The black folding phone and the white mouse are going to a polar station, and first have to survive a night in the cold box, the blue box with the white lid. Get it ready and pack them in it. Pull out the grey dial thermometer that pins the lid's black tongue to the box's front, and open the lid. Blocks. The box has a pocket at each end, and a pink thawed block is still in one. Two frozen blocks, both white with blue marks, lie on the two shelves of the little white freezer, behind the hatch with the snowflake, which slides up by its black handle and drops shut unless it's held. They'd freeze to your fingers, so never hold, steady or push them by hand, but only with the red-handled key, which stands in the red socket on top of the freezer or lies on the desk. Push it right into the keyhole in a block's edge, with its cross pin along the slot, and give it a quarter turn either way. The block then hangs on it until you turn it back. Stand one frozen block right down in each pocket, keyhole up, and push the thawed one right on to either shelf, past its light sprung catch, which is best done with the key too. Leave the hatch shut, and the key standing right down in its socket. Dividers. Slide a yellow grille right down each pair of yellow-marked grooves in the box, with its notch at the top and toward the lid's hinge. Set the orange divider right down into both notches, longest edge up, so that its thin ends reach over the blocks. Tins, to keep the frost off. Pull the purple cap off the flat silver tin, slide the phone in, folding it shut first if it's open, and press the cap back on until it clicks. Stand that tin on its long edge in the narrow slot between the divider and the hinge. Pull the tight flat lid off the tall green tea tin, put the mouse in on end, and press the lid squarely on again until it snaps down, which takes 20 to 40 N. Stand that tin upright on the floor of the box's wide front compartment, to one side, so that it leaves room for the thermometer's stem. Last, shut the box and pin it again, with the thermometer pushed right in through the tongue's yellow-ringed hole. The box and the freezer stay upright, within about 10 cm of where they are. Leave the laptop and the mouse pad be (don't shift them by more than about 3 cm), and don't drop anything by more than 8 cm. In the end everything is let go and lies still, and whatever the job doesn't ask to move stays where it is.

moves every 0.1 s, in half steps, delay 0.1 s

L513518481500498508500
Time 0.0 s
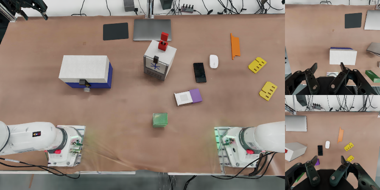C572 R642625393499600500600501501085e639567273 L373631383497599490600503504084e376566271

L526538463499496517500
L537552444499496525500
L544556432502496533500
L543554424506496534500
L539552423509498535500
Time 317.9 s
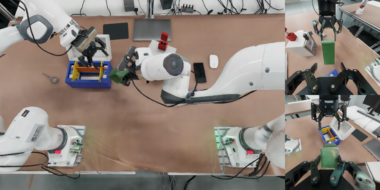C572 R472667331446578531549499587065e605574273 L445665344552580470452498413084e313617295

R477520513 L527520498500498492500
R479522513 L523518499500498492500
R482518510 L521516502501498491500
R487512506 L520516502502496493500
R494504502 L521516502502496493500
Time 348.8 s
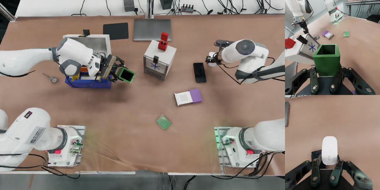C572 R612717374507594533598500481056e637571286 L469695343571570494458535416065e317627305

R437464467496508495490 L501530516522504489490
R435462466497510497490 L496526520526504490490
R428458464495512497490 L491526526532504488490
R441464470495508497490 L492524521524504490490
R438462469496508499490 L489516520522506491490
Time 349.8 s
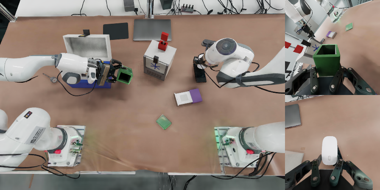C572 R588705363511595530595498470056e629566271 L467699347582557508462564433065e315632304

R416454472496512508490 L495470512517524482490
R428460478497510505490 L499472503512520486490
R425458475497508505490 L501478497507512487490e481540481
R420456472496508508490 L503486495502508493490e493512492
R410452467495510512490 L503496495501506497490
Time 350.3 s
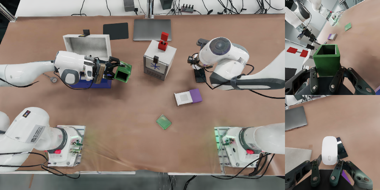C572 R577698359510595530594501466056e627565265 L466695349587549505462573443065e310641300

R425460473497508509490
R425458469497506509490
R424458463495506510490 Le506470506
R414452458493504511490 Le506468506
R426460464494504508490 L497504499
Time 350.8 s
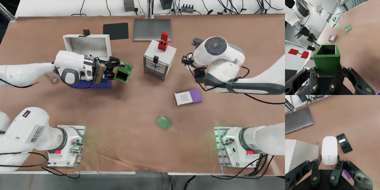C572 R565691354506595530593506463056e626565260 L467694349588548503462573444065e310642300

R425458460492502509490 L496506501
R421458455491502511490 L498506501
R413454448491500511490 L498504501
R428462455492500509490
R425460454490498507490
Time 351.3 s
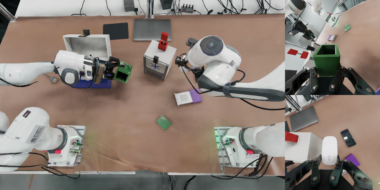C572 R554685348501596529592511462056e626565255 L466695349587549503461573445065e311639300

R422460451488498510490
R411456444488498510490
R424464452490498507490 Le503496501
R423462448488498508490 Le503496501
R420462445486498510490
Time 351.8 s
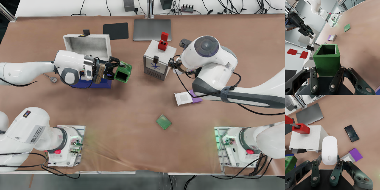C572 R543678341497596527592513463056e626564252 L466695349587549503461573444065e311637300

R410458440485498511490
R423466448486498509490
R420466445486496509490
R415466443484496509490
R405464437483496512490
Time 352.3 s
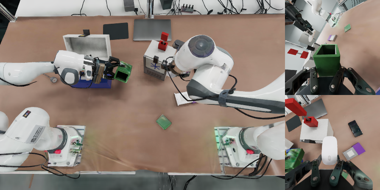C572 R532673333493597524592516464056e626564251 L466695349587549503461573444065e311637301

R418472446482498510490
R414474445480496510490
R407478443478496511490
R393476437476494512490
R404486446478496511490
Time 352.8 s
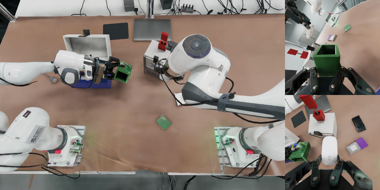C572 R522666326488597521592519466056e625565250 L466695349587549503461573444065e311636301

R399488445474494512490
R393490445473494513490
R383488440471492513490
R398490448474494510490
R394492447471494513490
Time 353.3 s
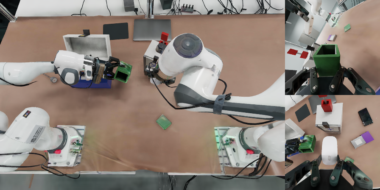C572 R509662318483597516592522468056e623565254 L466695349587549503461573444065e311636301

R389494446469492514490
R380492443467490514490
R395494451471492513490
R390498455469490514490
R385500454465490515490
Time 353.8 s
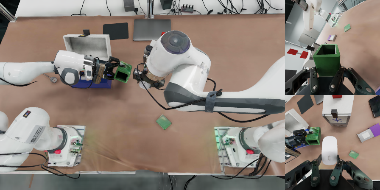C572 R496660312477597507592525470056e618567261 L466695349587549503461573444065e311636301

R374500451464488518490
R391500458467488514490
R386504462465486517490
R382508465462484520490
R378508464461482523490
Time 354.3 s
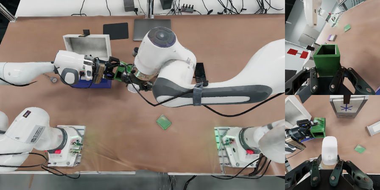C572 R482660308470595496592527471056e612570271 L466695349587549503461573444065e311636301

R390506469465484521490
R407514489472486517490
R425518502475490514490
R436520509479490513490
R445520511481492512490
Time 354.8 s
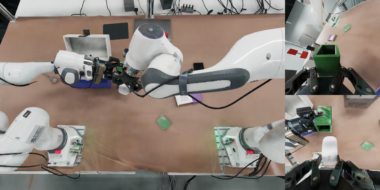C572 R472663307465592484592530473056e606576280 L466695349587549503461573444065e311636301

R451516511483492512490
R455514510485494511490
R457510509486494510490
R459510509486496510490
R459512509486496509490
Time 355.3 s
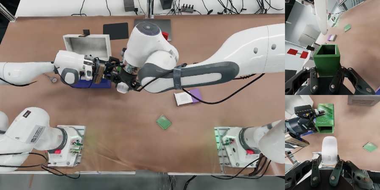C572 R469666309464591481592531474056e604579285 L466695349587549503461573444065e311636301

R459512509486496509490
R461508504486494509490
R463506501488494508490
R466504498488494508490
R467502495488496508490
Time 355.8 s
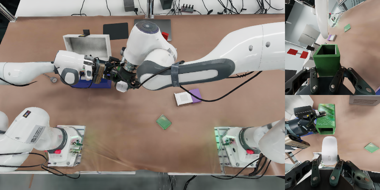C572 R468668311463591480591531474056e603581287 L466695349587549503461573444065e311636301

R469502495490496507490
R469502495490496507490
R471502494490496507490
R475502495491498505490
R485502498494498502490
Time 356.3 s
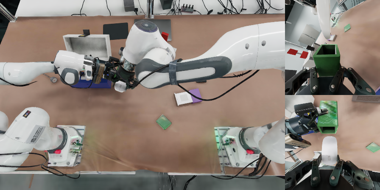C572 R465668311461589476591533474056e602582288 L466695349587549503461573444065e311636301

R493498498
R501496497
R506494498
R508496498
R508498500
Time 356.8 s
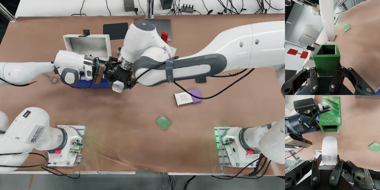C572 R463668311461588474591533474056e600584290 L466695349587549503461573444065e311636301

R508498500
R508498500
R509498501
R507498502
R506498500
R506498500
R506498498
R506500498
R506502498
R504504499
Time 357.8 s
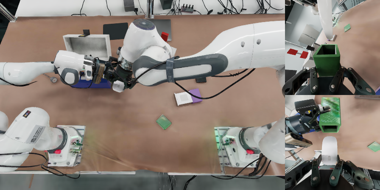C572 R463667311461588474591533475056e600584290 L466695349587549503461573444065e311636301

R504504499
hold
hold
hold
hold
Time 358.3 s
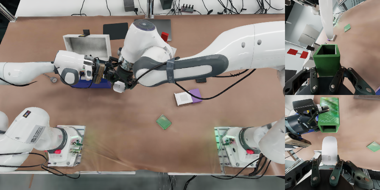C572 R464668311462589474591532475056e601583289 L466695349587549503461573444065e311636301

hold
R499502509
R498506515503502501490
R498510520504502501490
R498514521506502500490
R498516521506500500490
R496518522508498498490
R495520525508498498490
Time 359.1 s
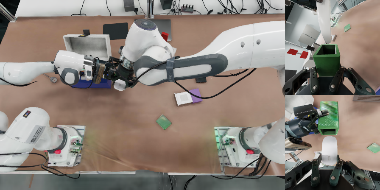C572 R465669314461589476591532473056e601584290 L466695349587549503461573444065e311636301

R494522527508498498490
R492524530506496500490
R489526531506496500490
R487532533506496500490
R484536536504496501490
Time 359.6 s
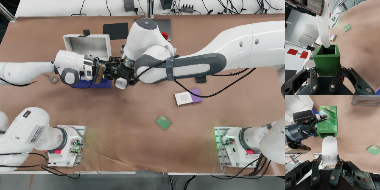C572 R466671317462590477591532473056e600584290 L466695349587549503461573444065e311636301

R481542539504496501490
R479544540504494501490
R476546545504494501490
R476550551504496501490
R477544547
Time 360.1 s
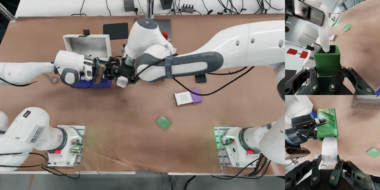C572 R467674321462590478591532473056e600585291 L466695349587549503461573444065e311637301

R478544543
R478540536
R479538534504494501490
R479532527504494501490
R479532527
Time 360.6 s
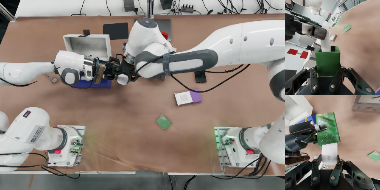C572 R466678325462590478591532473056e599588294 L466695349587549503461573444065e311637301

R479532527
R480534529
R480534531
R479532527
R480530523
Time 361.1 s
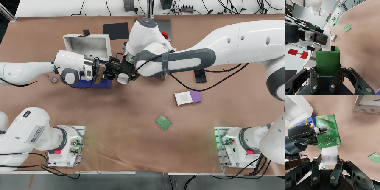C572 R466680328461590478591533473056e598589295 L466695349587549503461573444065e311637301

R481526519
R481526519
R481526519
R481526519
R480524517
R483518512
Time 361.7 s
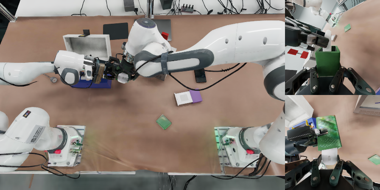C572 R466681329462590479591533475056e597591296 L466695349587549503461573444065e311637301

R487510506
R492500500
R496492495
R500490494
R501490491
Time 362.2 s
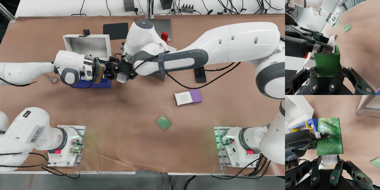C572 R464684331462590479591533476056e595594299 L466695349587549503461573444065e311637301

R501490491
R501490491
R502492493
R502492493 L499504503
R503492495 L497504505
R504494499 L497504505
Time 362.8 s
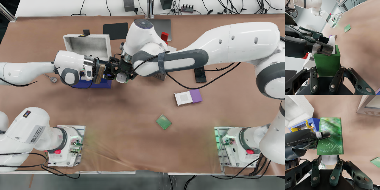C572 R463684330462590478591533476056e595594298 L467694348587549503461573444065e311637301

R507496502 L497504505
R507496502 L497504505
R507496502499502498521 L497504505
R507498502499502498521 L497504505
R507500502499502498521 L499504503
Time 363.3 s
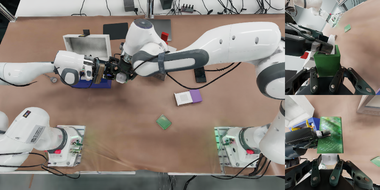C572 R463683330462590478591533476059e595594298 L466694349587549503461573444065e311637301

R507504502499500498514 L499504503
R506510500
R508514500
R506514500
R504514501
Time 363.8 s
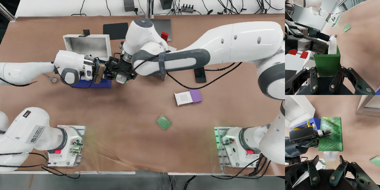C572 R463682330462590479591533475077e596593298 L466695349587549503461573444065e311637301

R503510501
R501508502
R498504501
R496502501
R496500499
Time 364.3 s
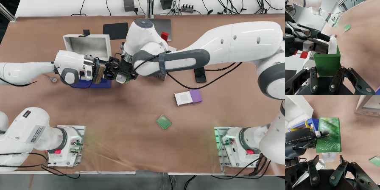C572 R465683330463590479592532475077e596593298 L466695349587549503461573444065e311637301

R496500499
R496500499
R496500499
R496500499
R496500499
R496500499
R496500499
R496500499
R496500499
R496500499
R496498499
R494498500
R506472506499500503509
R519444513499500503509
R529430518501500502508
R551418503503496497500
R571414484506492492500
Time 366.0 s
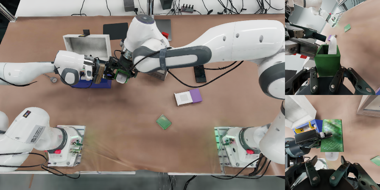C572 R464678332460589478590534475085e597592297 L466695349587549503461573444065e311637301

R573422473505490490500
R585448449509484487500 L484498488489502505490
R593474434512480484500 L470496476480504508490
R599492421516478483500 L454492466473508513490
R605510419515476481500 L447482456468506510490
